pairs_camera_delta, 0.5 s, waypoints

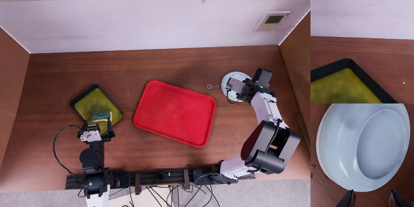R 444 -73 867, 23 -17 96, 34 -91 -25, 26. L -253 78 750, -14 -88 46, 99 -12 5, 96. Camera 908, 0 -37 -93

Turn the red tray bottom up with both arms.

R: position x=-3 y=+9 z=-2 rotation rx=-0.4 ry=-0.5 rz=-0.3 grip=+1 | L: position x=+0 y=+0 z=+0 rotation rx=+0.1 ry=-0.1 rz=+0.0
